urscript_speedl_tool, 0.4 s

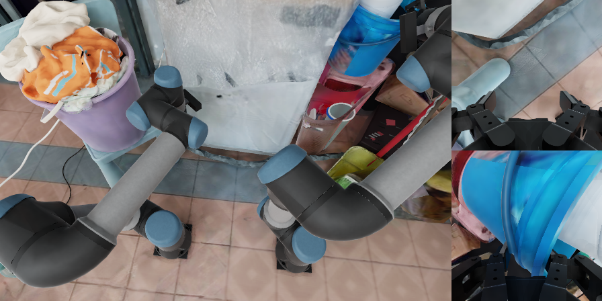R 542 430 686, 13 58 81, -32 -75 58, 36. L -159 784 536, -1 100 -1, 68 0 -73, 85. Camera 1089, 2 86 51, 100 -2 0

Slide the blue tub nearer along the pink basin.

speedl(in_tool([0.000, -0.003, 0.003, 0.01, 0.01, 0.01]), a=5) # right
rq_move(255) # right
speedl(in_tool([0.000, 0.000, 0.000, 0.00, 0.00, 0.00]), a=5) # left
rq_move(0) # left
